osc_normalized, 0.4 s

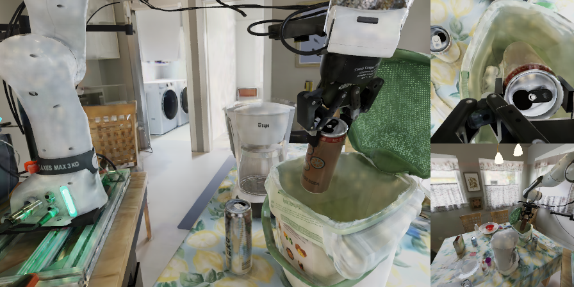R 514 -228 308, 7 41 -91, 97 18 16, 58. Camera 260 -623 423, 14 95 -27, 99 -16 -4

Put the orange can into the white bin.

[0.027, 0.054, -0.295, 0.039, 0.022, -0.111, -0.31]
